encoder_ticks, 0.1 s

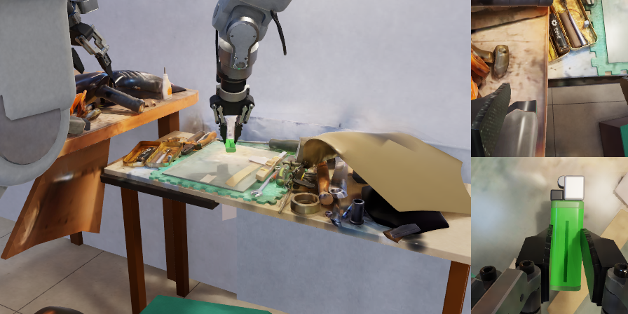R joints 30 67 -103 84 123 -21 19, 542 -43 79, 27 21 -94, 55 -84 -3, 22. L joints -16 -26 73 -139 -124 5 -73, 380 179 240, 50 0 -86, 0 -100 0, 72. Camera -412 -573 474, 82 44 -37, 48 -88 0
2384,2808,874,3008,3444,1806,2259,22,1860,1753,2877,467,640,2102,1221,72

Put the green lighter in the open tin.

2360,2852,905,2978,3501,1812,2299,11,1861,1753,2877,467,640,2102,1221,72
